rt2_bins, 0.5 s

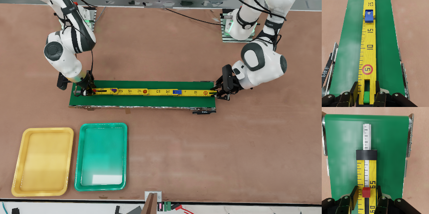R 462 -331 101, 0 7 -100, -100 0 0, 36. L 468 301 102, -1 -55 -83, -100 1 0, 34. Camera 865 19 1036, -32 1 -95, -1 100 1

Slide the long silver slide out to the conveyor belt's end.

0 129 128 128 128 127 128 151 128 128 128 128 128 128 254
